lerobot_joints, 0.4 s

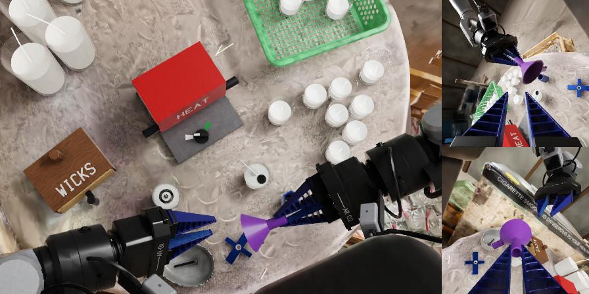R joints -22 -78 63 -112 11 -45 -87, 190 -79 218, -5 98 -17, 76 15 63, 16. L joints -29 75 -45 -123 -50 -42 50, 223 33 263, -17 -90 -41, -48 44 -76, 28. Camera 184 30 1044, 18 -8 -98, -41 -91 0
{"right_j1.pos": -21.8, "right_j2.pos": -78.1, "right_j3.pos": 63.4, "right_j4.pos": -111.8, "right_j5.pos": 11.1, "right_j6.pos": -44.5, "right_j7.pos": -87.3, "right_grip.pos": 16, "left_j1.pos": -28.9, "left_j2.pos": 74.6, "left_j3.pos": -44.6, "left_j4.pos": -123.5, "left_j5.pos": -49.6, "left_j6.pos": -42.2, "left_j7.pos": 49.9, "left_grip.pos": 27}

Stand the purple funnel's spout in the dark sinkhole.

{"right_j1.pos": -27.3, "right_j2.pos": -69.2, "right_j3.pos": 60.1, "right_j4.pos": -100.8, "right_j5.pos": 19.2, "right_j6.pos": -57.2, "right_j7.pos": -101.6, "right_grip.pos": 0, "left_j1.pos": -28.9, "left_j2.pos": 74.6, "left_j3.pos": -44.6, "left_j4.pos": -123.5, "left_j5.pos": -49.6, "left_j6.pos": -42.2, "left_j7.pos": 49.9, "left_grip.pos": 26}
